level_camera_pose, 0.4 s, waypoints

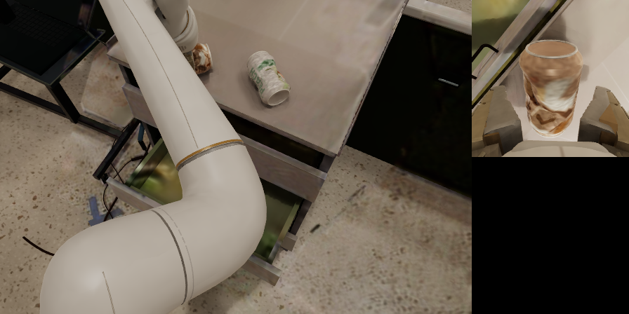R -108 525 552, 6 93 37, -29 -34 89, 99. Camera 1330, 0 86 50, 100 0 0
R473631388506593537471466589099

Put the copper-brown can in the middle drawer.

R473632388506593537471466589100
